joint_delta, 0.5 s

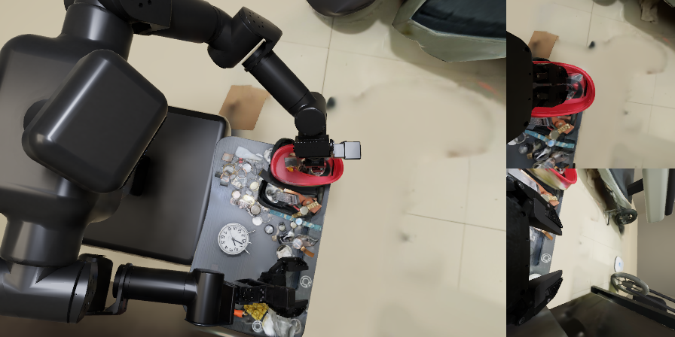R joints 9 -8 2 -101 -5 32 6, 484 -225 179, 80 13 -58, 16 -99 -1, 82. L joints -38 21 -56 -59 95 37 50, 458 150 83, 20 4 -98, 17 -98 0, 4. Camera 295 -72 1277, -3 13 -99, 98 19 -1

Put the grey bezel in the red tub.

L539546527373548500588515
